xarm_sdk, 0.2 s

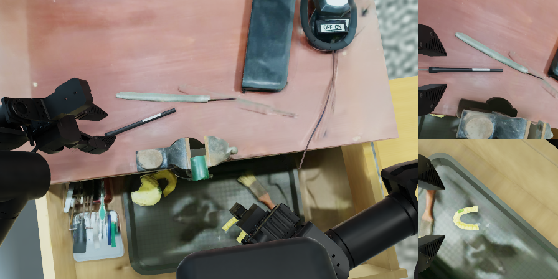R 133 -70 -69, 0 0 -100, 77 64 0, 69. L 373 210 78, 10 -40 -91, -97 -23 0, 43. Camera 162 26 1009, 17 -2 -99, -15 -99 0
right.set_servo_cartesian([133.0, -69.8, -68.9, 179.7, 0.0, 130.0])
right.set_gripper_position(543)
left.set_servo_cartesian([372.8, 209.7, 77.8, -179.8, -24.4, -76.5])
left.set_gripper_position(343)

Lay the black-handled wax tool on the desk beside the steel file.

right.set_servo_cartesian([133.0, -69.8, -68.9, 179.8, 0.1, 129.9])
right.set_gripper_position(554)
left.set_servo_cartesian([371.6, 207.9, 76.8, -180.0, -24.1, -77.1])
left.set_gripper_position(329)
